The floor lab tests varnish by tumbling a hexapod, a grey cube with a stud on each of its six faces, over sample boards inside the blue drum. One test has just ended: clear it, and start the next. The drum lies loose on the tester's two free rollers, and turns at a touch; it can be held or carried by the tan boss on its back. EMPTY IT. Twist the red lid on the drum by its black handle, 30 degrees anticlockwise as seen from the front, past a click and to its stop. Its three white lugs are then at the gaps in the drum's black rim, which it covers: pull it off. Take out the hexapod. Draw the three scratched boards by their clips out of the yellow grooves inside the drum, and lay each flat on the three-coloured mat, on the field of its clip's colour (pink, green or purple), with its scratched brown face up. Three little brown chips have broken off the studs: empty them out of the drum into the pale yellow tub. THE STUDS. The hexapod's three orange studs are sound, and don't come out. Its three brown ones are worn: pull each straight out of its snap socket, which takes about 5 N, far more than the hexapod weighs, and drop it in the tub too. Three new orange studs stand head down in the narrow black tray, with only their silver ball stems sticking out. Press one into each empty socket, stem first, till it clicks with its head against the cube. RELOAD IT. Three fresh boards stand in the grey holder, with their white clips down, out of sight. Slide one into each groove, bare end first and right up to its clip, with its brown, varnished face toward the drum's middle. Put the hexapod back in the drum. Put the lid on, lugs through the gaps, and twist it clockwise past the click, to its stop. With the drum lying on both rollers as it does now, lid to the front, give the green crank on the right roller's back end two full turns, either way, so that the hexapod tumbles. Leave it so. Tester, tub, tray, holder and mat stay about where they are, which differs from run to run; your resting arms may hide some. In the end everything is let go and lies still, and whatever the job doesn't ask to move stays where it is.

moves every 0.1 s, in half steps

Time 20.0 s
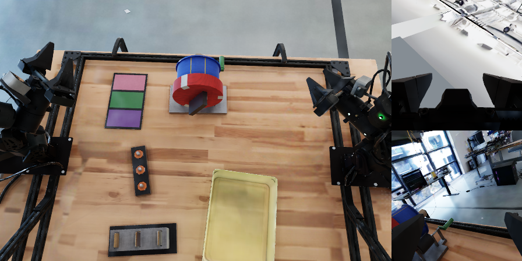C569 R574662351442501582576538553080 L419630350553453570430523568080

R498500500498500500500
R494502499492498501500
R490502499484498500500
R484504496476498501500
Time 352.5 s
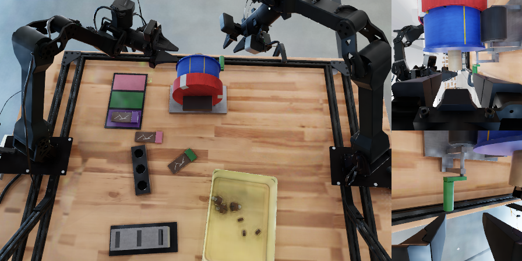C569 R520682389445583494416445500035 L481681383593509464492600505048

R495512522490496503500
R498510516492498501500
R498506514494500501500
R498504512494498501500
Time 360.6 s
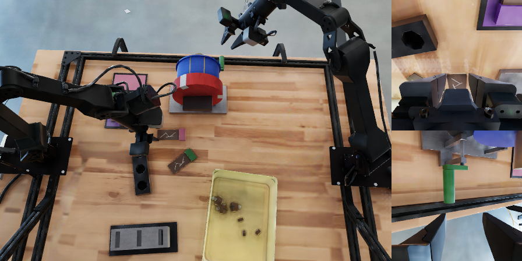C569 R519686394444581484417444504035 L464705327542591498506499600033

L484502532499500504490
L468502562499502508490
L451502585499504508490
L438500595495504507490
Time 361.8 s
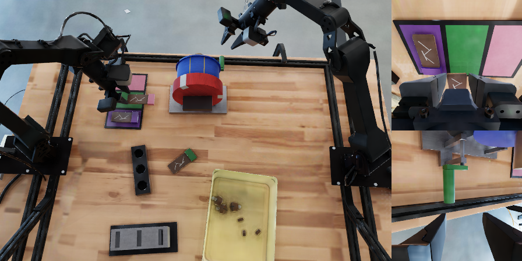C569 R519686394444581484417444504035 L439703358538592491509506599033

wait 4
L494500513
L480502548504498499490
L459502584509496495490
L443504600509498493490
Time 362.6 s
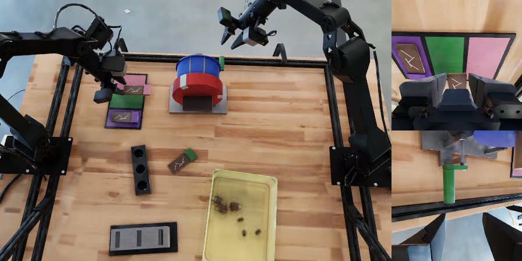C569 R519686394444581484417444504035 L433704369540591494507503600033

L440504593509498493490
L454504561506500497490
L481502526
L498500504
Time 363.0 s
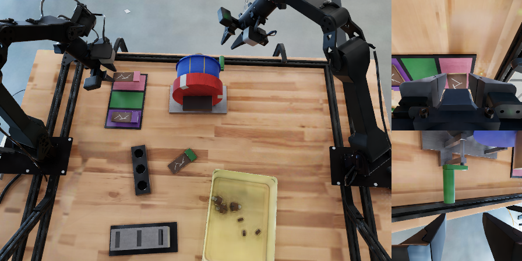C569 R519686394444581484417444504035 L426704380542591498507499600033

hold
hold
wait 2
L500508500
L498518500
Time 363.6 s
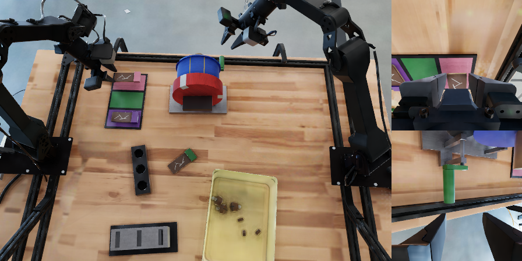C569 R519686394444581484417444504035 L426705379542591498507499600033

L500522500
L500524500
L500522500
L500522500
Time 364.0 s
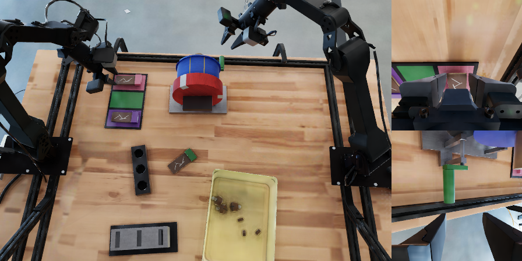C569 R519686394444581484417444504035 L426710380542591498507500600033

L500514500
L498506500
L500500500500500500522
L500502498500500500522
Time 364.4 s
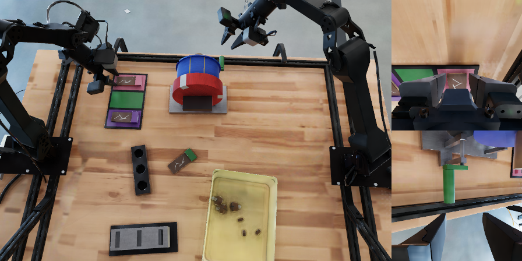C569 R519686394444581484417444504035 L426711379542591498507499600042

L500502498500500500519
hold
hold
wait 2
L500490500
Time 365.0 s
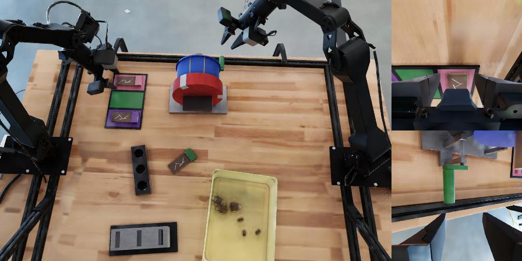C569 R519686394444581484417444504035 L426711379542591498507500600053

L500478500
L500474500
L500474500
L500476502
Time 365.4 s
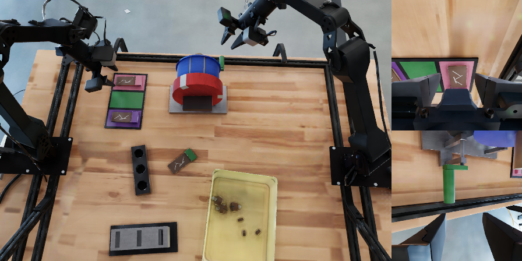C569 R519686394444581484417444504035 L426706379542591497507500600053

L500474502
L500474502
L500474500
L500484500
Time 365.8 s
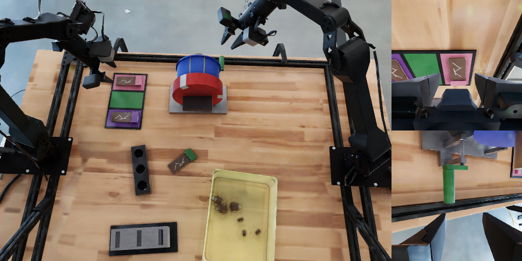C569 R519686394444581484417444504035 L426701379542591497507500600053

L500494500
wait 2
L504500501
L511500495498498502500
L522500487495496505500
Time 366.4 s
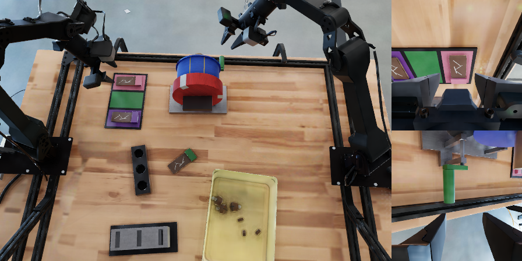C569 R519686394444581484417444504035 L427701379541591497506500600053

L531500478495494507500
L540498469495492509500
L547498462493490509500
L552498456493488511500
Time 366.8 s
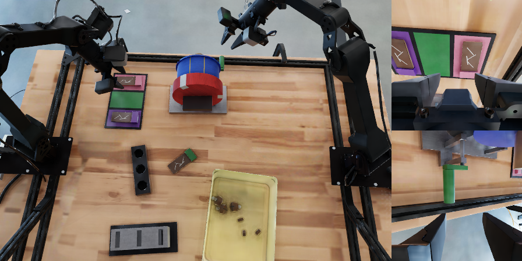C569 R519686394444581484417444504035 L436701372536593495500505600053

L555496449495488511500
L558494443497488512500
L558494437497486512500
L555492430499484510500
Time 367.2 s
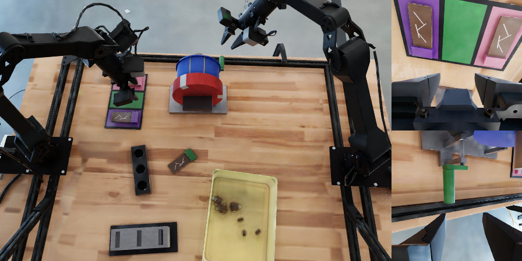C569 R519686394444581484417444504035 L448699360529596496491507599053

L551490428501484508500
L548492427501484508500
L543490429501484506500
L537490428501486504500
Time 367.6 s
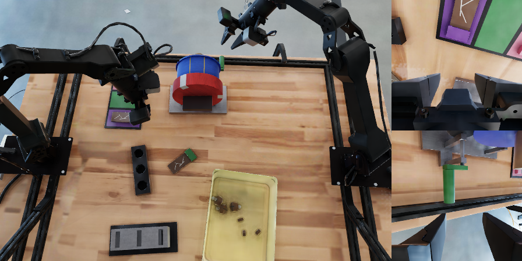C569 R519686394444581484417444504035 L457698345524597500480505598053

L531490429502486502500
L526490437502486500500
L521490446502488500500
L516492456502492500500
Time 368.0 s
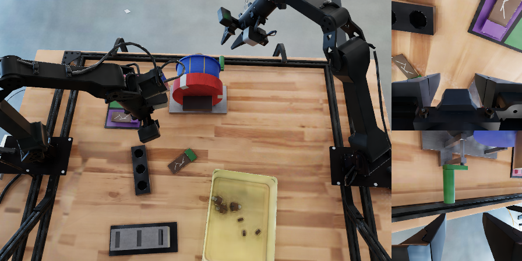C569 R519686394444581484417444504035 L463696333524597503472504596053

L510494467502494500500
L506498481
L503498494
hold
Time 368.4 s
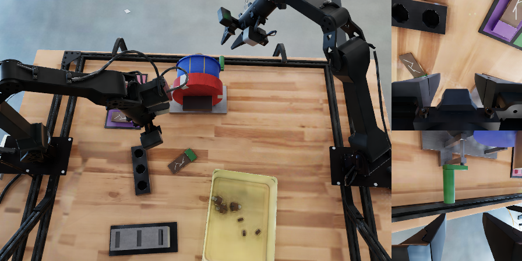C569 R519686394444581484417444504035 L464695329523597504470503595053

hold
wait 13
L508502497500496500500
L530502488500490502500
L554506475497482506500
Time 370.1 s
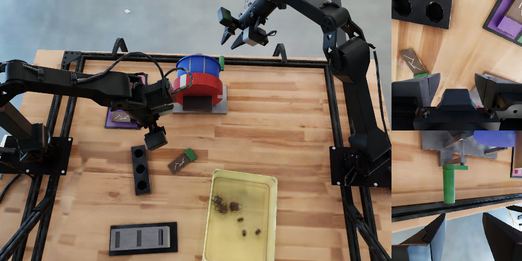C569 R519686394444581484417444504035 L468695328522597505466503594053

L575512461499474508500
L585522450499470508500
L582528442501470506500
L572532441501472506500
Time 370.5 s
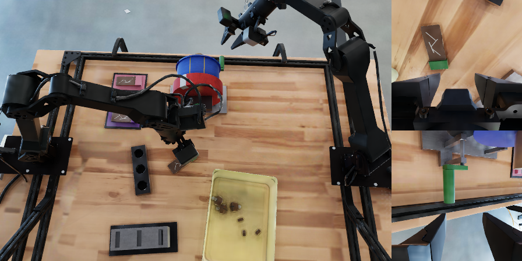C569 R519686394444581484417444504035 L484700318516598509448501585053

L555530449503478504500
L532522468502486502500
L514508488
L504502499
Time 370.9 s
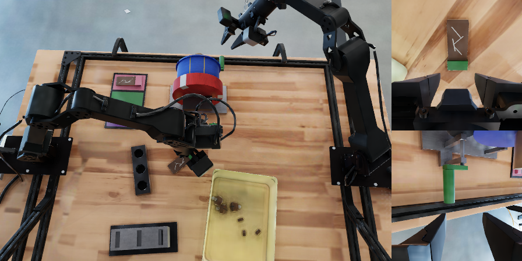C569 R519686394444581484417444504035 L489704312514598511441500580053

hold
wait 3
L500508500
L500516500
L500524500
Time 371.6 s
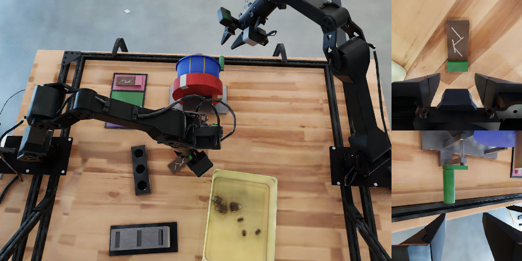C569 R519686394444581484417444504035 L490706312514598511441499580053

L500522500
L500522500
L498522500
L500514500
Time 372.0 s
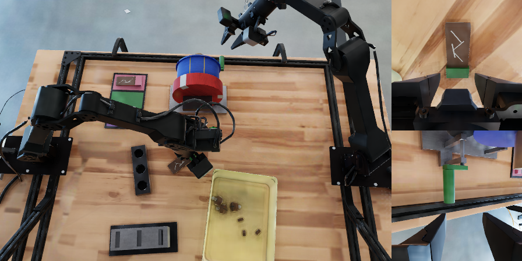C569 R519686394444581484417444504035 L489710312514598511441499580053

L500514500
L500516500
L500514500
L500506500
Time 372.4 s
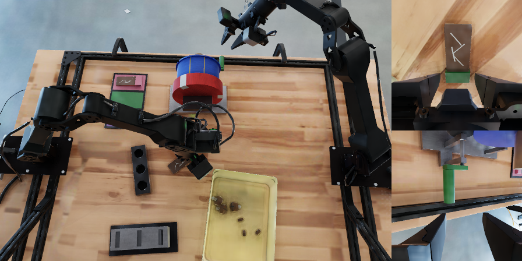C569 R519686394444581484417444504035 L489713312514598511441499580053

hold
L500500500500500500460
L500500500500500500460
L500500500500500500460
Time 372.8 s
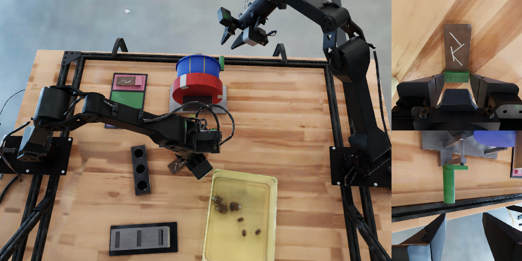C569 R519686394444581484417444504035 L489713312514598511441499580038

L500500500500500500463
L500500500500500500463
L500500500500500500463
L500490500
L500480500
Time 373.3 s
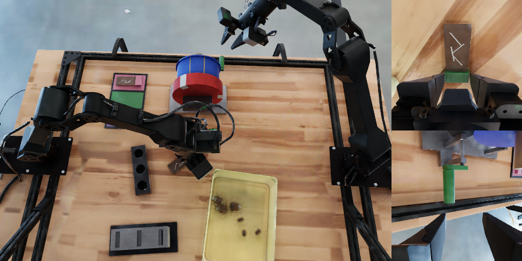C569 R519686394444581484417444504035 L489712312514598511441499580038

L500474500
L500474500
L502474500
L500474500
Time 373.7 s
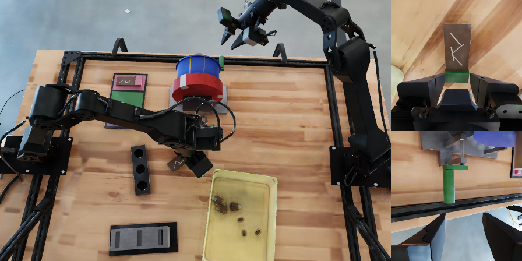C569 R519686394444581484417444504035 L489707312514598511441499580038

L500484500
L500494500
hold
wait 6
L498498504500502500490
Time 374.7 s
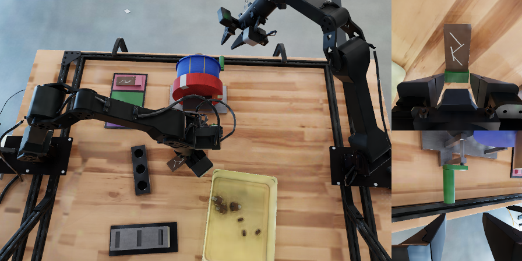C569 R519686394444581484417444504035 L489705312514598511441499580038

L489496511502508502490
L479494524501516504490
L467490534501522504490
L455488541501528506490
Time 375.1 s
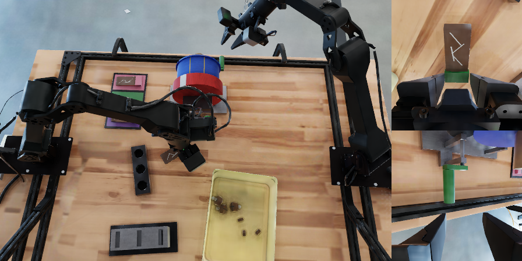C569 R519686394444581484417444504035 L484704317512599511450497587038

L448486544503534506490
L440486545503536506490
L436490544501538508490
L432492540501538508490
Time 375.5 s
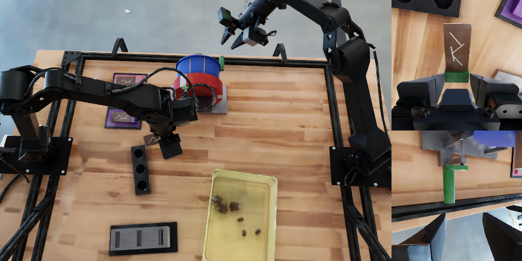C569 R519686394444581484417444504035 L472701326510599509474494596038

L433492536501538506490
L436494530501536504490
L444496525499532504490
L453498518499528504490
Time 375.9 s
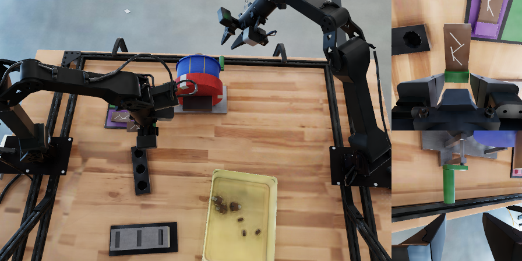C569 R519686394444581484417444504035 L460699332508599507498493600038

L464500512500520502490
L479500505500512502490
L492500503
hold
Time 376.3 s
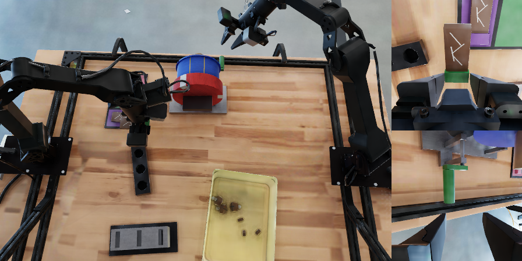C569 R519686394444581484417444504035 L456699333507600507505493600038

hold
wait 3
L496502514498500498490
L490510547496502498490
L475518586493502495490
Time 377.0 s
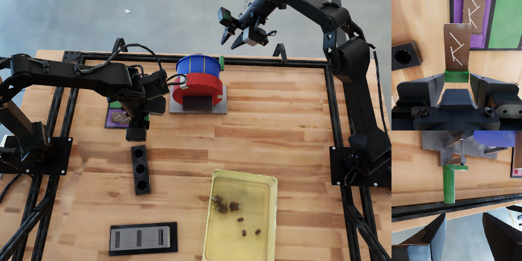C569 R519686394444581484417444504035 L455700339509599505505495600038

L462522610491502491490
L451522613492502487490
L449518596496502487490
L464512562499502492490
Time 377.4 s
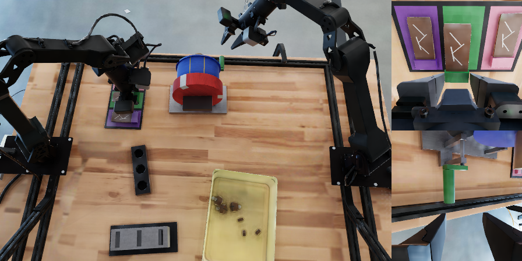C569 R519686394444581484417444504035 L445704360516599500506499600038

L485506524
L496502503
hold
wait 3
L500510500
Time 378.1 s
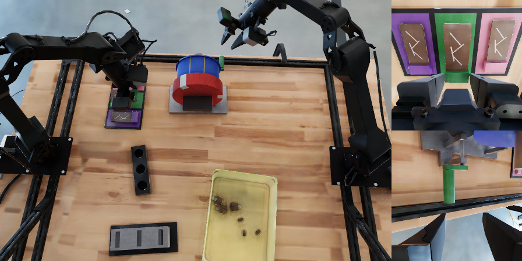C569 R519686394444581484417444504035 L444705361517599500506499600038

L500518500
L500522500
L500522500
L500524500
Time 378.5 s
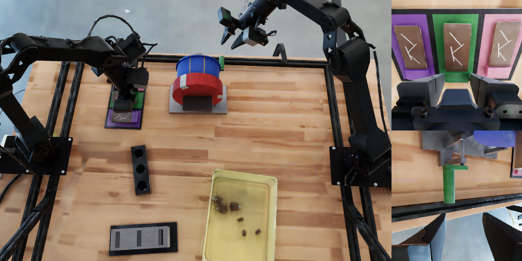C569 R519686394444581484417444504035 L444709361517599500507499600038

L500522500
L500514500
L500506500
L500500500500500500515
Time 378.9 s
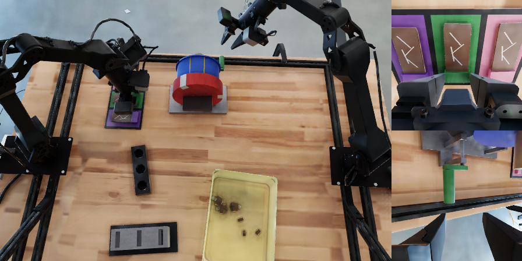C569 R519686394444581484417444504035 L444711361517599500507499600038

L500500500500500500515
L500500500500500500514
hold
hold
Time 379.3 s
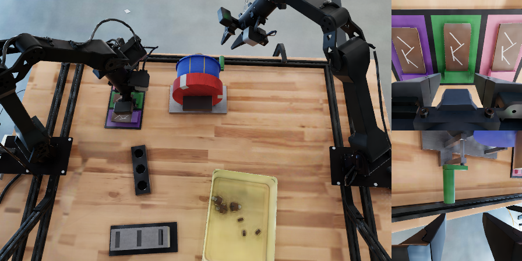C569 R519686394444581484417444504035 L444711361517599500507499600052

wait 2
L500480500
L500460500
L502450502
L500450500
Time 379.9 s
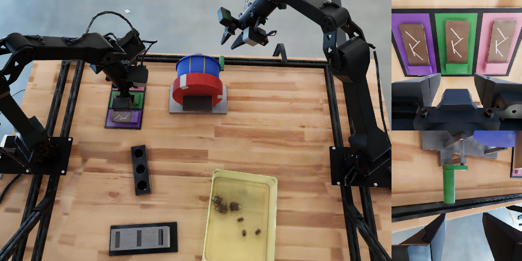C569 R519686394444581484417444504035 L444704361517599500507499600052

L500450502
L500450500
L500470500
L500490500
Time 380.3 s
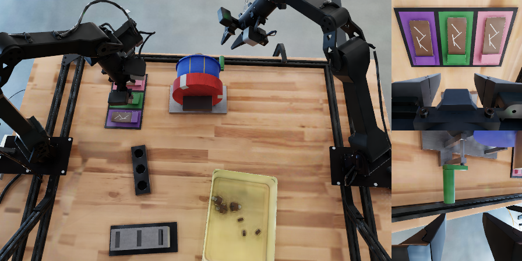C569 R519686394444581484417444504035 L444696361517599500507499600052

hold
hold
R495524495
R491544493
R491550491
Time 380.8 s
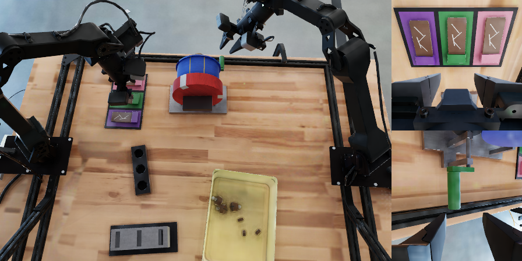C569 R518691393444581484418444504035 L444696361517599500507499600052

R491536493
R495520495
R492516497
R492514499
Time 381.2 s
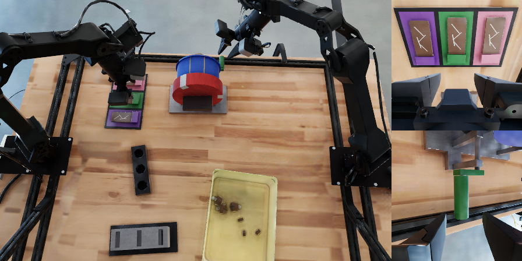C569 R516696392444581484418444504035 L444696361517599500507499600052

R490514497
R492514497
R492512497
R494510499
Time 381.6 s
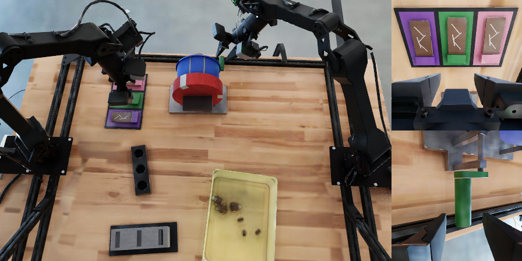C569 R515698391444581484417444504035 L444696361517599500507499600052

R494508499
R494508497
R492508497
R496506499
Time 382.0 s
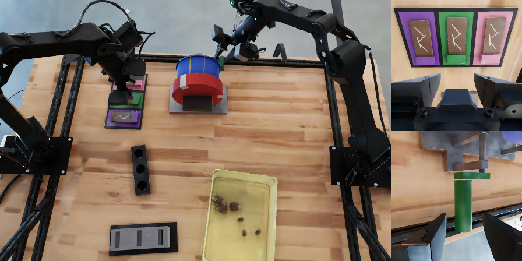C569 R514700391444581484417444504035 L444696361517599500507499600052

hold
R500502500500500502495
R500500500500500502495
R500500500500500500495
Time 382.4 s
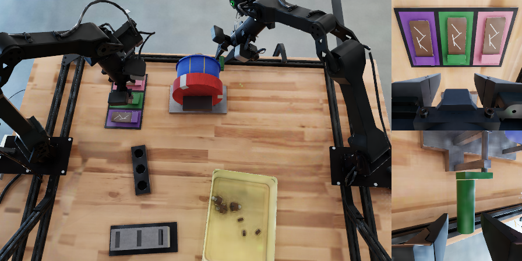C569 R514700391443581484418443504031 L444696361517599500507499600052

R500498500500500500495
R500498500500500500495
R500500500500500500495
R500498500502500500495
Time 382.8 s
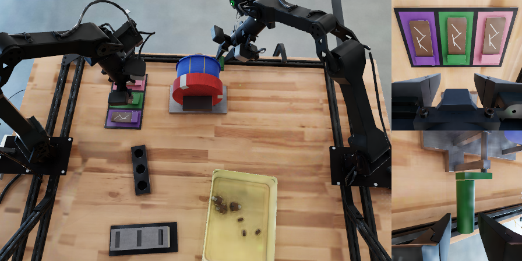C569 R514700391443581484418443504025 L444696361517599500507499600052

R498498500502500500495
R498500500500500500495
R500498502500500500495
R500498500500500500495
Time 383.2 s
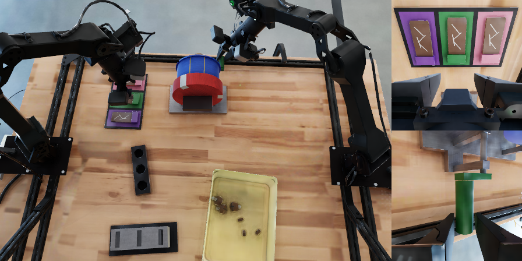C569 R514700391444581484418443504018 L444696361517599500507499600052

R500500500500500500495
R498500500500500500495
R500498502500500500495
R500498502500500500495
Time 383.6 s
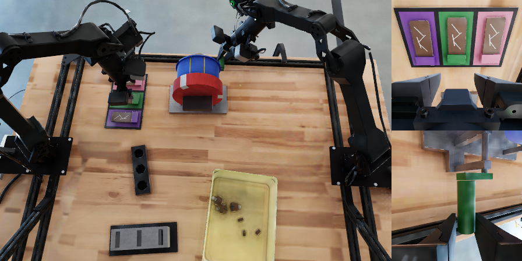C569 R514700391444581484417444504016 L444696361517599500507499600052

R498498500502500502495
R498498500502500502509
hold
hold
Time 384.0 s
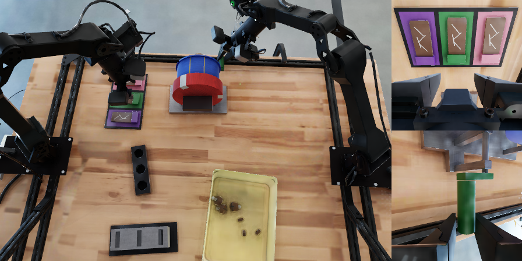C569 R514700391443581484418443504016 L444696361517599500507499600052

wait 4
R498510502
R496522501
R490530501
R484530500
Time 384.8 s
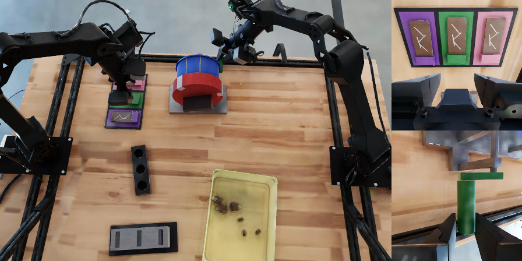C569 R513704391443581485418443504016 L444696361517599500507499600052

R476520501
R472514500
R471506502
R472498500
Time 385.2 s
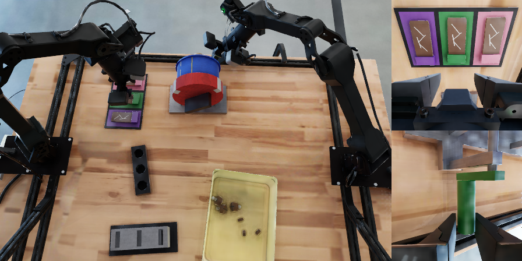C569 R508707391444581485418443504016 L444696361517599500507499600052

R472492500
R474486501
R478478501
R484476500
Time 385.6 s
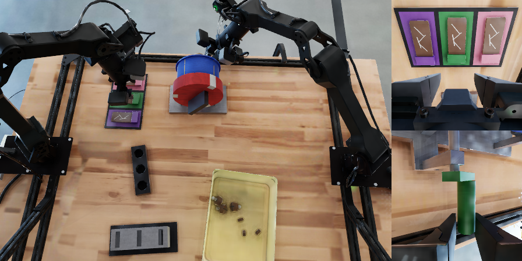C569 R502704392443581485418443503016 L444696361517599500507499600052

R492474499
R496472499
R504472501
R508472499
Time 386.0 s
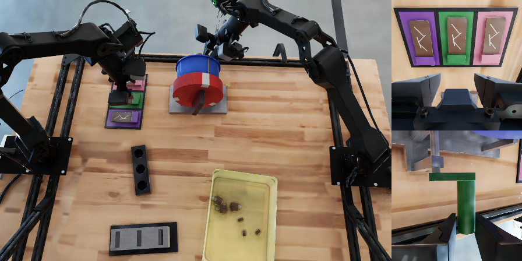C569 R502699392444581484417444504016 L444696361517599500507499600052

R516476500
R520478499
R526484499
R528490500
